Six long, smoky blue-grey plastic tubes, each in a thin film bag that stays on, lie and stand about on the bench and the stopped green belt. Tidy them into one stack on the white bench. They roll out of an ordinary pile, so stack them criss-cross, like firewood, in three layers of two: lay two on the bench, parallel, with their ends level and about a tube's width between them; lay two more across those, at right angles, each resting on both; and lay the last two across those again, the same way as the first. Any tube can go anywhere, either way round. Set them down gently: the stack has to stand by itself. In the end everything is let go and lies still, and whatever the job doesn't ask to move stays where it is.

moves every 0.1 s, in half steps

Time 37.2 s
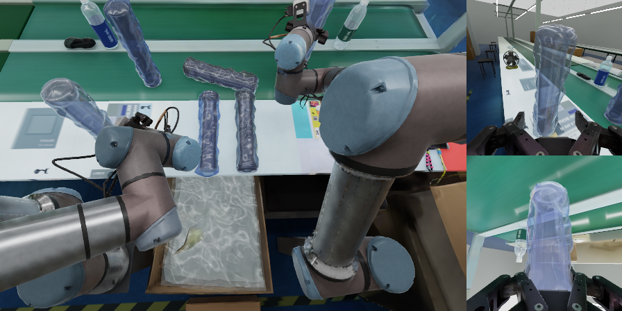C569 R572624429545535583412501547062 L410637325420545541543495590088

L488488502490514514500
L494494501495508507500
L498496500
hold
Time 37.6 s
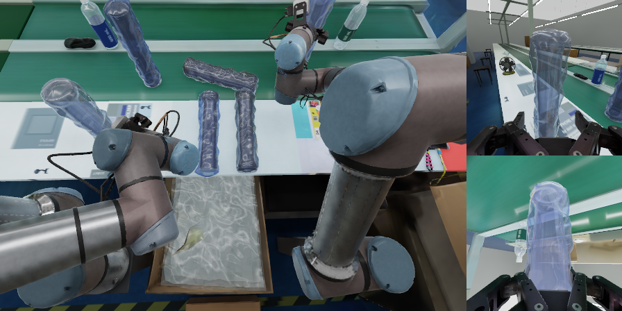C569 R572624429545535583412501547062 L409636326420542543548500588088

R496502501
R486506503493496497490
R472514505486492492490
R452524507475484486490
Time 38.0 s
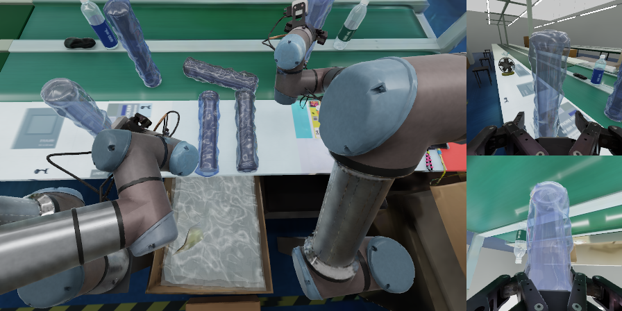C569 R570625429544536582411503546062 L409636326421542544548500588088

R430530509466478480490
R410538509456470474490
R393548504447464467490
R377556497440456463490
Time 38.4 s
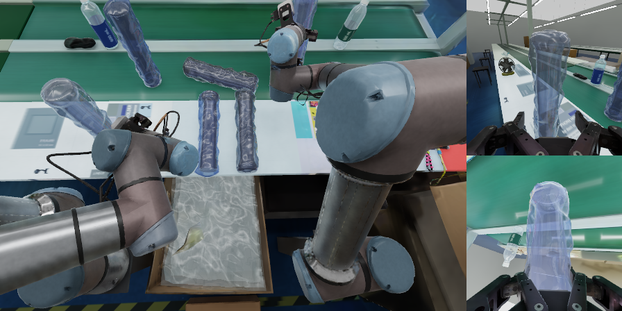C569 R561630430539546580408519534062 L409636326421542544548500588088

R363562486433450458490
R352566473426442455490
R345568456422436454490
R342568439420430452490
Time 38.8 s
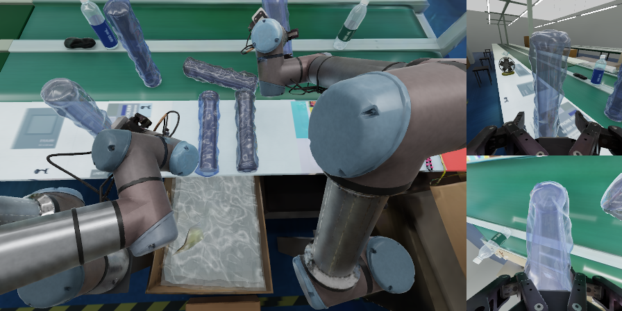C569 R544638427532563571409542503062 L409636325421542544548500588088

R340566421418426453490
R343562402416422453490
R348558385416420453490
R355550369414418455490
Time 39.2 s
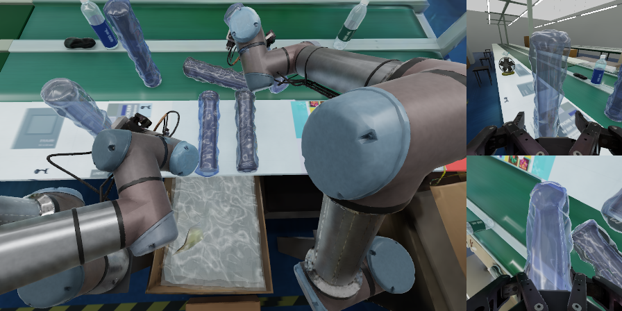C569 R525647416526580554425552459062 L409636326421542544548500588088

R364540355416416457490
R377530344417418461490
R390520338420420464490
R403510335425422468490
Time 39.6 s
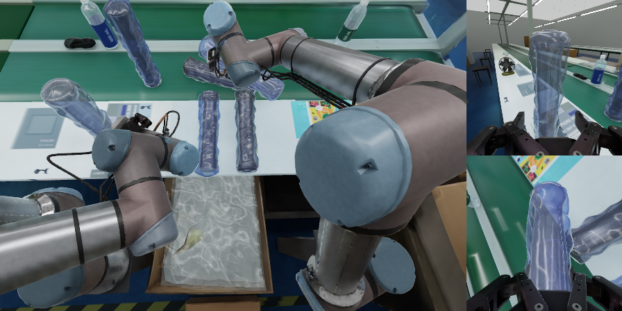C569 R510652398526591533454541421062 L409636326421542544548500588088

R418500338427428471490
R431494344432432476490
R444488354439440479490
R454484368446448484490
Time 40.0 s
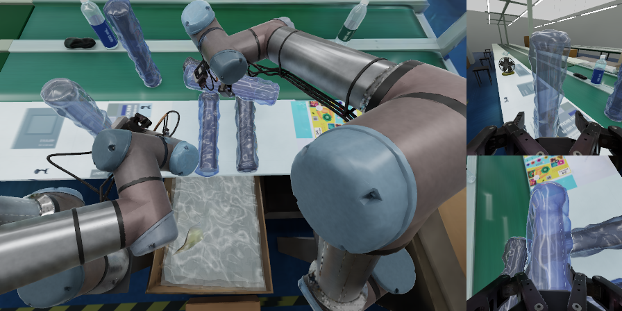C569 R501652379529595513483519403062 L409636326421542544548500588088

R464482387455456486490
R472482408463464489490
R481484434474474493490
R488488458485484495490
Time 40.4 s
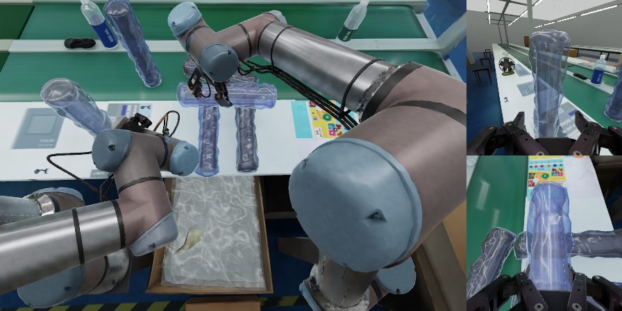C569 R498650368533594502500503400062 L409636326421542544548500588088

R494490477491490498490
R496492489496496499490
R497494494
R496496499
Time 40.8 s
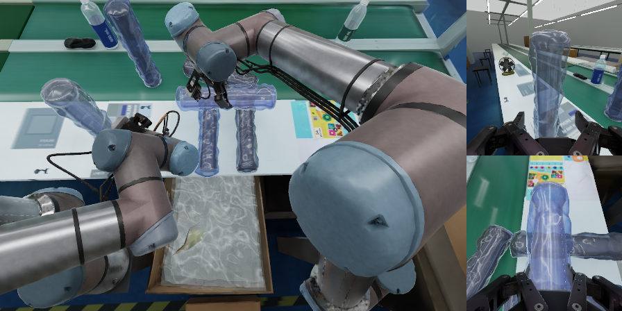C569 R497650365534594500502500400062 L409636326421542544548500588088

R496496501
R496496501
hold
hold
